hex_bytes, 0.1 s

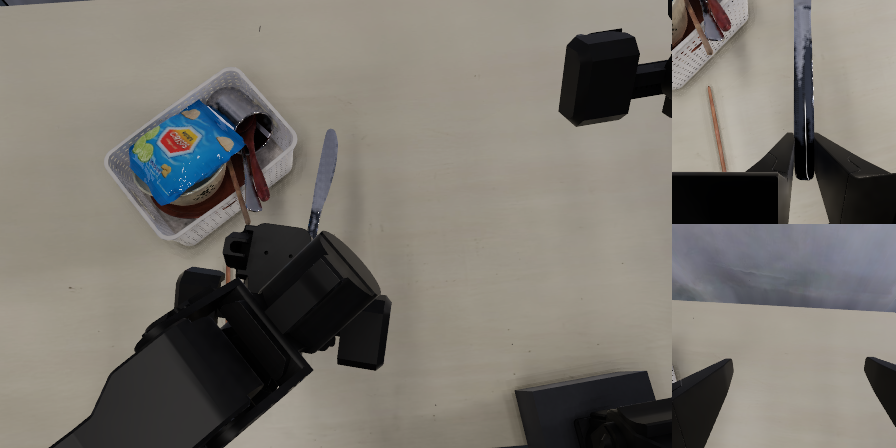R 250 417 274, -14 64 75, 98 1 17, 86. L -38 568 78, 14 91 38, 98 -8 -16, 9. Camera 769, 0 96 26, 100 0 0

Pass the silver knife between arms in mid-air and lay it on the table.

80080080080080080000080289B82E83A857950FFF
